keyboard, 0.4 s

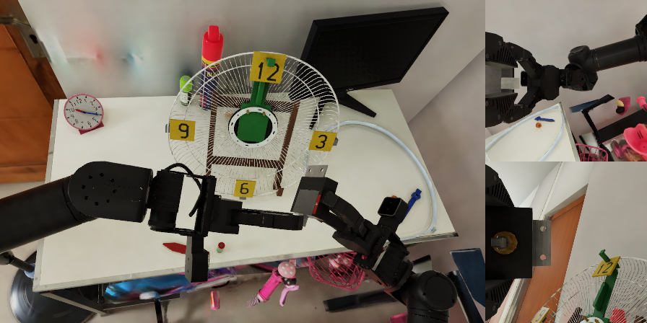R 220 592 254, -80 -44 41, -27 87 40, 84. L 182 601 200, 96 28 5, -27 87 41, 34. Camera 893, 13 87 47, 99 -14 0

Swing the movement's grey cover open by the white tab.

R> x41 L> d11 f3 w1
